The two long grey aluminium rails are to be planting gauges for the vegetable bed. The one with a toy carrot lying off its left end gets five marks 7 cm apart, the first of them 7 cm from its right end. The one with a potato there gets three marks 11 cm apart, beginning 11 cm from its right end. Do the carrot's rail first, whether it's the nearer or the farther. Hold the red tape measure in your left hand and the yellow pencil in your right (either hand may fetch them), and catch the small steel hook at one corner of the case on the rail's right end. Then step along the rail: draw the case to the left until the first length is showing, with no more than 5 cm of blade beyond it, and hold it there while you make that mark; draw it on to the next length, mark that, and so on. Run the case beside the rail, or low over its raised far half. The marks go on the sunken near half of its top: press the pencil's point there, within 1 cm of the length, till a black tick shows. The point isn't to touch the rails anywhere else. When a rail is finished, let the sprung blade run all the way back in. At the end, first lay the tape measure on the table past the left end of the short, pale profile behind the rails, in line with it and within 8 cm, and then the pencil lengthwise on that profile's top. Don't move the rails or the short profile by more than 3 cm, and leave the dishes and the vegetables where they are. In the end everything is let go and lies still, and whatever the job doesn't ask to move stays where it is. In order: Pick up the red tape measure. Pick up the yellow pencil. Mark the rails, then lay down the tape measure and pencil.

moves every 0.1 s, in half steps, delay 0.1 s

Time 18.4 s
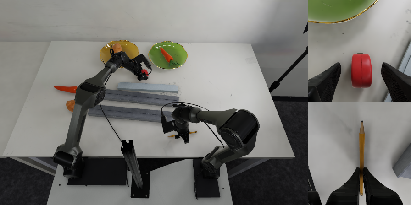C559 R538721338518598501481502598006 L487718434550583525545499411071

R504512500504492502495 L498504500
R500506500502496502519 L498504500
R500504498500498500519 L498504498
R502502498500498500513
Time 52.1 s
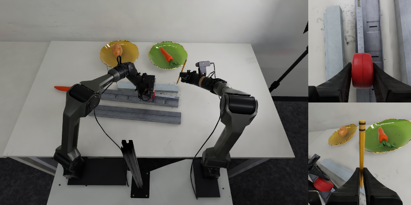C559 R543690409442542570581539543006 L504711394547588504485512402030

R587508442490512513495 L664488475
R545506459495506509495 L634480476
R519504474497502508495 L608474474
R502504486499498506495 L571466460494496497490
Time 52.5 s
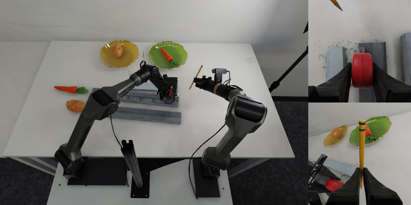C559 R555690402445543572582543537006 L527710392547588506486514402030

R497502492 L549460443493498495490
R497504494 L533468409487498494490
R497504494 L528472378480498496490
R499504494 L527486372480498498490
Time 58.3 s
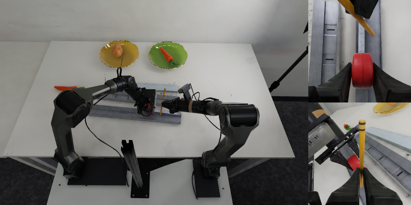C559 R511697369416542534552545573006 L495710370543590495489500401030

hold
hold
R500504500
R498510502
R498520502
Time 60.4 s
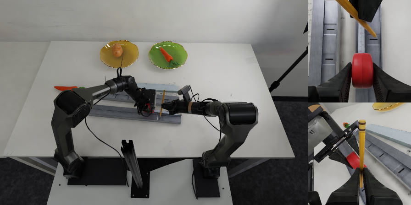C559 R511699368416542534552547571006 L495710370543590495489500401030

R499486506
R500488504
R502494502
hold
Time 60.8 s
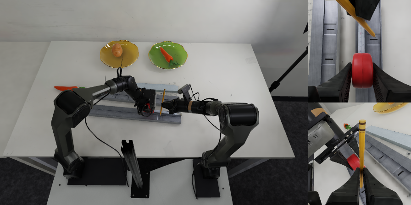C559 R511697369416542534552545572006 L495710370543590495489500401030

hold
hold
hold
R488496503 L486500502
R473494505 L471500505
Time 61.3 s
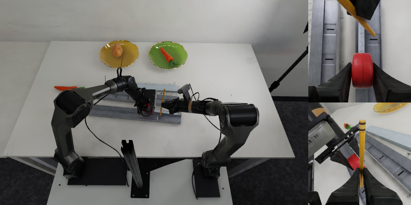C559 R511697369416542534552545573006 L495711370542590495489500401030

R442492511 L441500509
R416488514 L416496514
R401492517 L396498514498498498490
R399500516498504504495 L388500513
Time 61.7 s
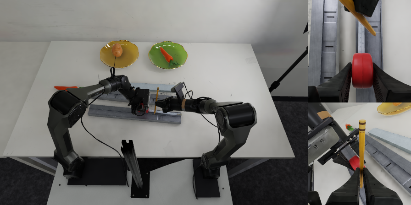C559 R499695371415541534551544574006 L484711372543590496489501401030

R410510514 L400502508
R422518511 L413500506498500498490
R445524508 L443494503
R463530506 L469490504
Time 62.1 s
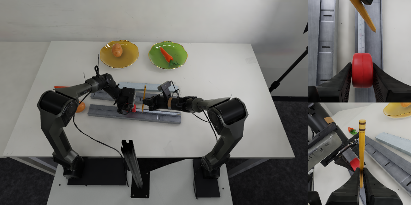C559 R485695372415540534551545573006 L469712372542590494489499401030

R484540502 L490488501
R494546499 L498488502
R500548496 L500488500
R501544490 L500488502
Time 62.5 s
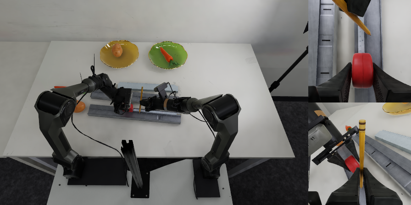C559 R484701374416541535553545572006 L467712372542590494488499401030

R502536486 L500488502
R501528488 L500488502
R501520488 L502490500
R501510490496498496495 L502492500
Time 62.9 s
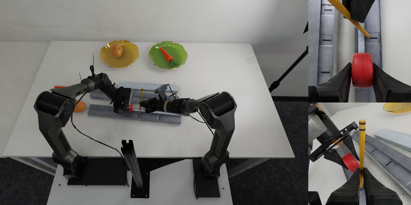C559 R483702373415539536551545573006 L467711373543590494489499401030

R501492490495498495495
R499474492495498495495
R499468494
R496468496
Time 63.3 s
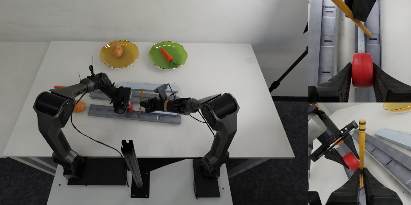C559 R484699373416541534552546572006 L467711372544590494489499401030

R498484496
R498494498
hold
hold
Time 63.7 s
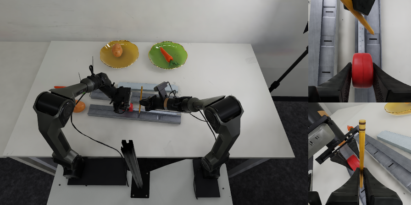C559 R484697372416542534552546572006 L467711372544590494489499401030

hold
hold
R484498500 L486502502
R471496503 L473502505
R441492505 L443502507
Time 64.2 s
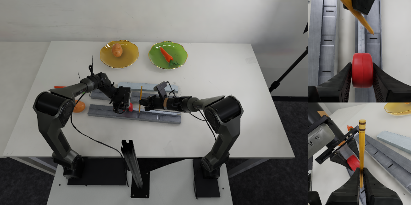C559 R482696373416542533551545573006 L466711373544590495490499401030

R416492510 L418502508
R402502513 L400502510
R398510512 L392502509502502498490
R410518510496504500495 L405502507
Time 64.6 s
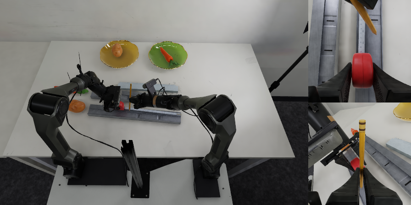C559 R467694374415541533550544575006 L451711375545589495491499400030

R423522507 L417502506
R449530506 L445502504
R467536504 L466504500
R486546502 L484504500
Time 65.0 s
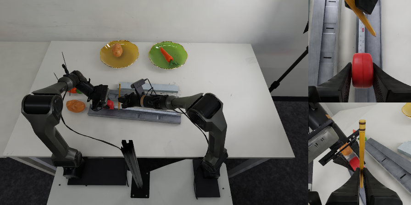C559 R456696375415541534551545573006 L441710375547588495491500400030

R496550502 L490504501
R500550498 L494504501
R503546494 L494504501
R505540493 L494504501
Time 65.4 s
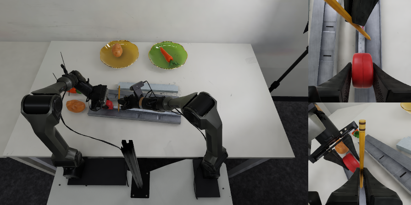C559 R456702376416542535552544573006 L441710375547588495490500400030

R505536493 L494504501
R505524493 L494504501
R505516493 L496502502
R503496492
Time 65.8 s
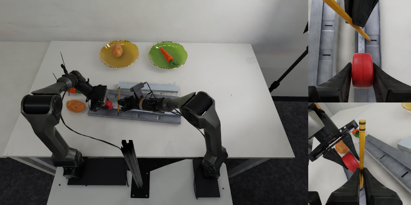C559 R456702376415539535551545574006 L440711375546589495489500401030

R501478494495500495495
R500470496
R498464498
R498476498
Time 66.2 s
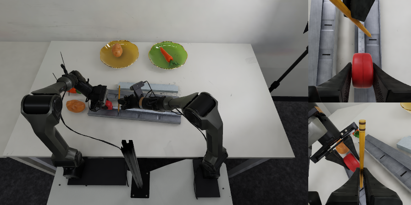C559 R456698376416542535552546572006 L440711375545589495489500401030

R500490496
hold
hold
hold
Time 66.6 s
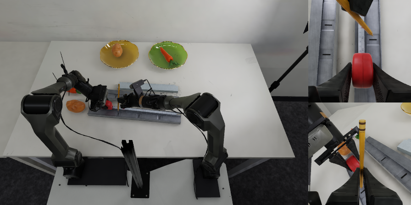C559 R456697376416542534552546572006 L440711375545589495489500401030

R515490496
R529480495
R562470507500502500495 L506500501
R594466525500506500495 L512500499
R622474557502514500495 L551500496
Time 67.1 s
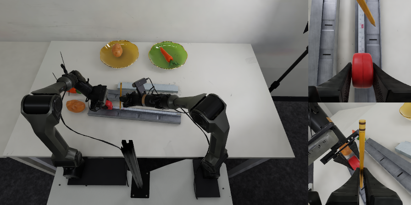C559 R464692377416542536553545572006 L440711375545589495489500401030

R632482576502518500495 L587500494
R643494585502522500495 L632498489
R651502586502524502495 L663496485
R658504575502524502495 L679496483498494496490
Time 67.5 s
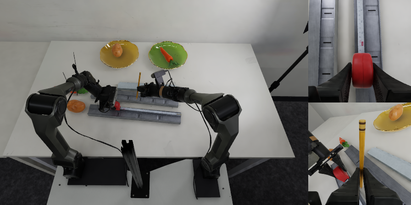C559 R487689391422541547562543566006 L457711374543590495486501401030

R661504565500526502495 L686494480497494494490
R667506550500526502495 L688494478497494494490
R669506538498524502495 L686494478496492496490
R673508520498524502495 L686492476496492496490
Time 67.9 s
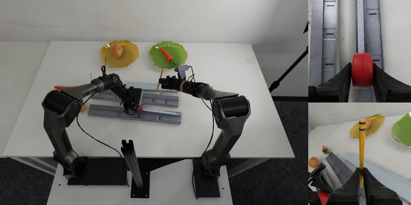C559 R516689402431541560572542555006 L488711371545589495486501401030

R674508507496526504495 L684492475496494498490
R662508491496524504495 L674492474
R651508482495524505495 L668490474
R609506477496516504495 L640484472496496498490
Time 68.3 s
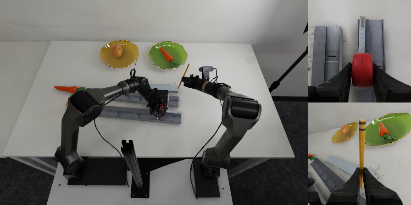C559 R545690404441542569580543542006 L518711370546589496488502401030

R573506478495510505495 L616480469
R539496497500508504495 L572462484495496495490
R523488513502510502495 L538446499493492493490
R530466554508524503495 L491438539489482489490
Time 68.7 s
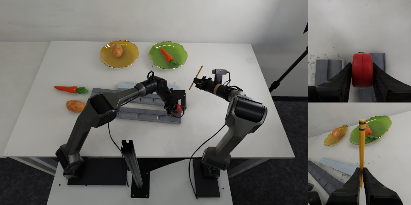C559 R554690402445542572582544537006 L531707369546588495490500401030

R546442592512538501495 L459434576486472484490
R560420626513556510495 L423444604480462480490
R566412639510568517495 L406442616477456477490
R562424636502576530495 L393450608473454475490
